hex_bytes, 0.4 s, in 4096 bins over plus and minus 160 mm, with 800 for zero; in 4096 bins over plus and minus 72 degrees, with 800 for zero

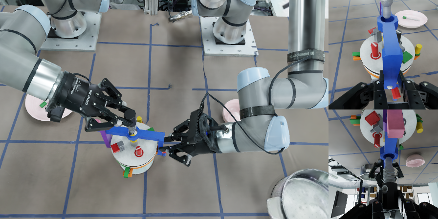R -61 508 271, 82 55 -11, 12 1 99, 28. L 36 650 259, -79 60 12, 16 1 99, 27. Camera 801, 5 86 50, 100 -5 0

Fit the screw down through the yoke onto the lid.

85E80183A800800800FFF800800800800800800FEE
